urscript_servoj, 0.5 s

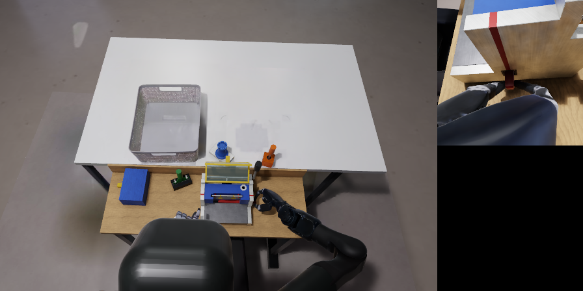R joints -39 -53 75 0 31 17 -12, 399 -216 -43, -7 73 -68, 99 -2 -13, 11, tips -17 100 164, -18 131 176, -22 93 113, -40 97 114, -58 100 109. L joints 8 5 -27 -5 107 5 49, 320 14 81, 88 -37 -30, 15 -38 91, 25, tips -11 110 155, -12 160 164, 3 107 105, 22 112 108, 41 115 108. Camera 29 -47 1141, 48 -1 -88, 2 -100 2
servoj([-0.6759, -0.9284, 1.3078, 0.0016, 0.5442, 0.2971, -0.2014]) # right
rq_move(218) # right
set_thumb([-0.017, 0.100, 0.164]) # right
set_index([-0.018, 0.131, 0.176]) # right
set_middle([-0.022, 0.093, 0.113]) # right
set_ring([-0.040, 0.097, 0.114]) # right
set_little([-0.058, 0.100, 0.109]) # right
servoj([0.1382, 0.0948, -0.4691, -0.0815, 1.8754, 0.0789, 0.8549]) # left
rq_move(174) # left
set_thumb([-0.011, 0.110, 0.155]) # left
set_index([-0.012, 0.160, 0.164]) # left
set_middle([0.003, 0.107, 0.105]) # left
set_ring([0.022, 0.112, 0.108]) # left
set_little([0.041, 0.115, 0.108]) # left

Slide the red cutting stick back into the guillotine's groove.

servoj([-0.6887, -0.9286, 1.3269, 0.0016, 0.5509, 0.2895, -0.2076]) # right
rq_move(196) # right
set_thumb([-0.018, 0.100, 0.164]) # right
set_index([-0.018, 0.132, 0.177]) # right
rq_move(154) # left
set_thumb([-0.011, 0.111, 0.155]) # left
set_index([-0.012, 0.159, 0.164]) # left
